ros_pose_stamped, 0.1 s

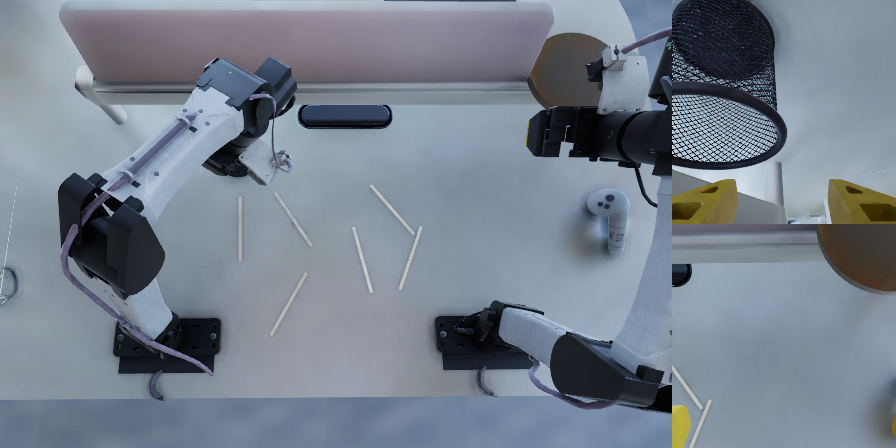R 277 -351 310, 50 1 -87, 0 -100 -1, 94. L 329 196 139, 14 45 -88, -90 43 7, 41. Camera 2 -2 846, 26 -2 -97, -1 -100 1
right_pose: {position: {x: 0.2774, y: -0.3513, z: 0.3100}, orientation: {x: -0.966, y: 0.000, z: -0.257, w: 0.003}}
right_gripper: {position: 0.0940}
left_pose: {position: {x: 0.3291, y: 0.1962, z: 0.1388}, orientation: {x: -0.512, y: 0.823, z: 0.158, w: 0.186}}
left_gripper: {position: 0.0405}

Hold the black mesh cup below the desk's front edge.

left_pose: {position: {x: 0.3301, y: 0.1957, z: 0.1367}, orientation: {x: -0.509, y: 0.825, z: 0.161, w: 0.187}}
left_gripper: {position: 0.0398}
